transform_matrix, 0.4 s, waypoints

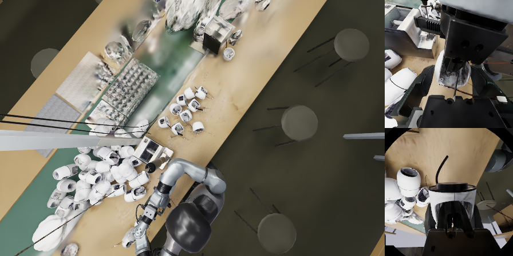R 151 116 140, 4 27 -96, -100 -1 -4, 0. L 150 119 158, 7 -84 -54, -98 -16 12, 67. Camera 202 -209 997, 5 -7 -100, -79 -61 0
right matrix: 0.023 -0.999 0.039 0.151 -0.963 -0.012 0.271 0.116 -0.270 -0.044 -0.962 0.140; gripper: 0.000
left matrix: 0.188 -0.979 0.075 0.150 -0.521 -0.164 -0.838 0.119 0.833 0.119 -0.541 0.158; gripper: 0.067

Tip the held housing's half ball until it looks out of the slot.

right matrix: 0.055 -0.998 0.038 0.151 -0.883 -0.031 0.468 0.125 -0.466 -0.060 -0.883 0.140
left matrix: 0.175 -0.982 0.071 0.150 -0.514 -0.153 -0.844 0.118 0.840 0.111 -0.532 0.159; gripper: 0.026
